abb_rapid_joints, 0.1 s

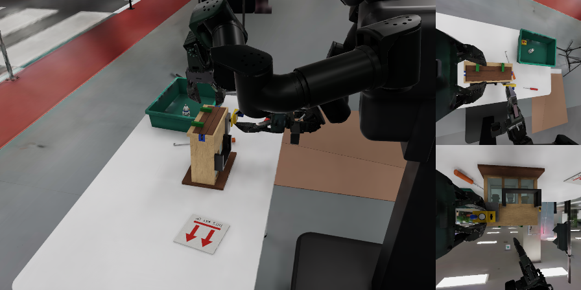R joints -19 -43 88 -123 40 70 -37, 404 -104 160, 98 19 1, 0 -1 100, 35. L joints -83 30 -73 -105 24 72 -63, 470 11 264, 1 -38 -93, -100 -3 0, 49. Camera 152 1109 837, 21 -82 -54, -97 -25 0
T_ROB_R: MoveAbsJ [-19.3,-43.4,88.4,-122.6,40.3,70.3,-36.6], vmax, fine, tool0;
T_ROB_R: g_MoveTo 35.4;
T_ROB_L: MoveAbsJ [-83.3,30.5,-73.0,-105.3,24.1,72.1,-62.9], vmax, fine, tool0;
T_ROB_L: g_MoveTo 48.8;

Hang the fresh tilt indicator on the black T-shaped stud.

T_ROB_R: MoveAbsJ [-18.1,-43.3,86.9,-122.1,41.9,69.3,-35.2], vmax, fine, tool0;
T_ROB_R: g_MoveTo 24.8;
T_ROB_L: g_MoveTo 50.0;
